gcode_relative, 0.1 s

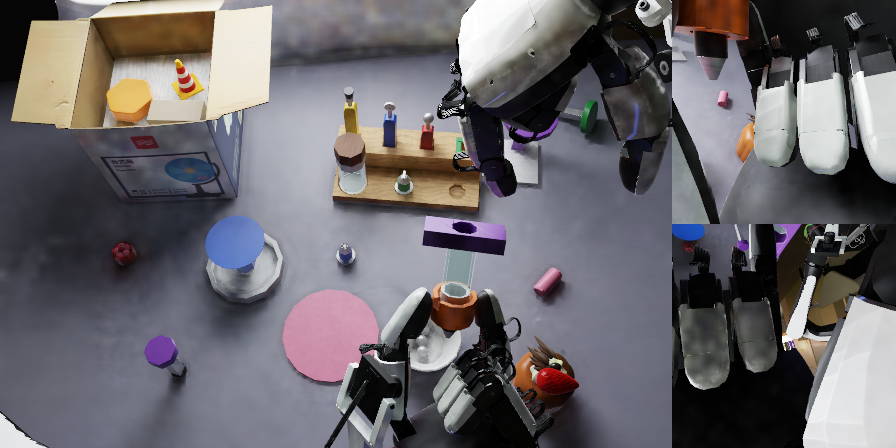R 407 -132 270, -74 -9 -67, -19 -92 34, 70, tips 37 120 70, 41 24 77, 22 73 5, 37 71 -9, 48 71 -25. L 347 -58 178, 100 1 -5, 0 -99 -12, 32, tips 44 -100 70, 44 -41 73, 22 -72 11, 34 -72 -3, 47 -70 -18. Camera 136 -7 712, 47 7 -88, 1 -100 -8

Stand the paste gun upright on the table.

T1 G91 G1 X0.1 Y0.7 Z-0.1 A0.0 B0.0 C0.0 S75.7
T2 G91 G1 X-0.5 Y1.2 Z-0.6 A3.3 B-2.6 C-0.1 S19.1
